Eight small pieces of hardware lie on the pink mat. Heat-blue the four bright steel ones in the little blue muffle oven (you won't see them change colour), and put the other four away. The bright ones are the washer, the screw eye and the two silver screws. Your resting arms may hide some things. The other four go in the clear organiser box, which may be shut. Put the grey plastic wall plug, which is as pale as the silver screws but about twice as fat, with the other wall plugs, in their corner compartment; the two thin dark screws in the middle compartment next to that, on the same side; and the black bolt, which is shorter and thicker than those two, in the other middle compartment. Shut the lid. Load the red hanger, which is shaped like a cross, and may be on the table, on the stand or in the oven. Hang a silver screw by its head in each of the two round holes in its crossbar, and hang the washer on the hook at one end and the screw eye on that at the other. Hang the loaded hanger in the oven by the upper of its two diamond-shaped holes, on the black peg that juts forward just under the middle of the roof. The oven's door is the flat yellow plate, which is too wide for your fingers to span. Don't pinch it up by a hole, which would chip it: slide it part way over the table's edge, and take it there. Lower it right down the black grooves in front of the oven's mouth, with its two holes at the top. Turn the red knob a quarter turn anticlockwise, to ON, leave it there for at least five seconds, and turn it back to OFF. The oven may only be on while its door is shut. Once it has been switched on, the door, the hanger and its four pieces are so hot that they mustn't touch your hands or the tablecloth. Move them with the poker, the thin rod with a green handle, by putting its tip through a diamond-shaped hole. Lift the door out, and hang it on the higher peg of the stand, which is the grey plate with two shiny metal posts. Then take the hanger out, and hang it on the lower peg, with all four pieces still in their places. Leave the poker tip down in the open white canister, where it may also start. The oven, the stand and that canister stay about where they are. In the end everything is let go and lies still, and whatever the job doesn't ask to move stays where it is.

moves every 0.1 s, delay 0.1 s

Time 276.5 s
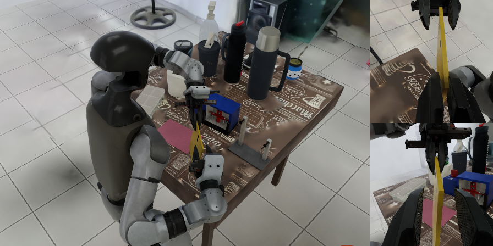C545 R509668397487486598598515515027e472670335 L507668411504556417402486485004e466642472

R501501492
R502501490
R502501489
R502501490e500491495
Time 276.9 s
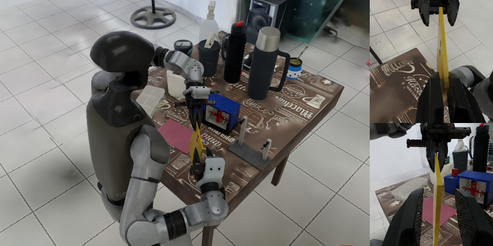C545 R509668395487486598598515515027e472669335 L507668411504556417402486485004e466642472

R501501493e501490495
R501500494
R501500494
R501501493
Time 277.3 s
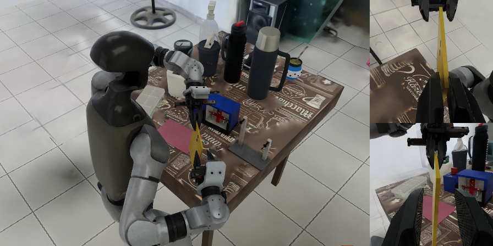C545 R510669393487486598598515515027e473667333 L507668411504556417402486485004e466642472

R501501493
R501501493
R501501493
R501501494e501491496
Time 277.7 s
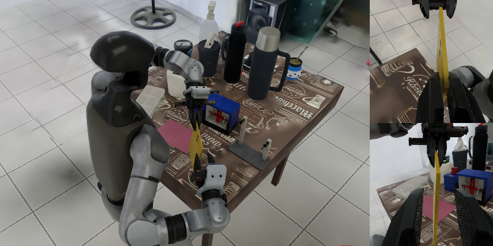C545 R510669391486486598598515516027e473667333 L507668411504556417402486485004e466642472

R502500494e502490495
R501500495
R501500495
R501501495
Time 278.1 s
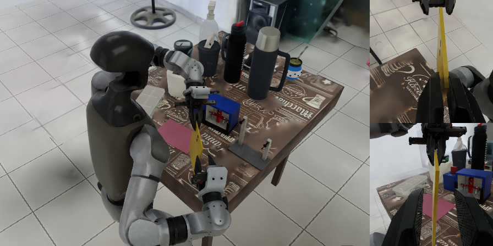C545 R510669389487486598598514515027e473665332 L507668411504556417402486485004e466642472

R501501494
R501501493
R501501494e502491497
R501501496e502492497
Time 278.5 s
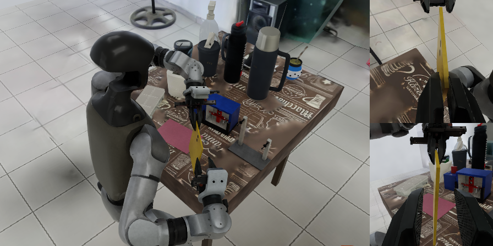C545 R510669387487486598598515516027e473664332 L507668411504556417402486485004e466642472

hold
hold
hold
hold
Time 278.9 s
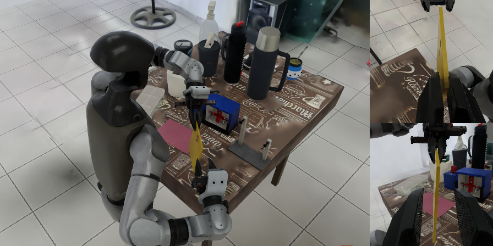C545 R510669387486486598598514516027e474663331 L507668411504556417402486485004e466642472

hold
hold
hold
R497503502498500501500 L502500506500497499496
R495506505496499502500 L503501512500494499496
